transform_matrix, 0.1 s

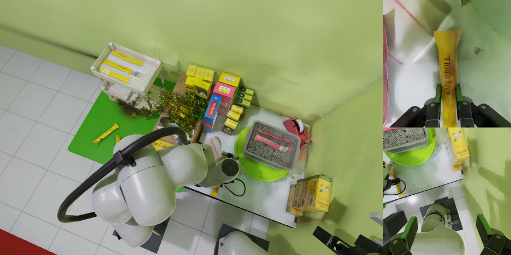R 149 -369 506, 25 -7 -97, -26 -96 0, 91. L 284 -70 13, 1 -1 -100, -4 -100 0, 24. Camera 107 26 1134, 33 12 -93, 34 -94 0
right matrix: 0.931 -0.263 0.252 0.149 -0.254 -0.965 -0.070 -0.369 0.262 0.001 -0.965 0.506; gripper: 0.091
left matrix: 0.999 -0.039 0.006 0.284 -0.039 -0.999 -0.005 -0.070 0.007 0.005 -1.000 0.013; gripper: 0.024

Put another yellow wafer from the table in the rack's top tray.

right matrix: 0.932 -0.263 0.251 0.149 -0.254 -0.965 -0.070 -0.369 0.260 0.002 -0.966 0.506
left matrix: 0.999 -0.039 0.005 0.282 -0.039 -0.999 -0.005 -0.068 0.005 0.004 -1.000 0.021
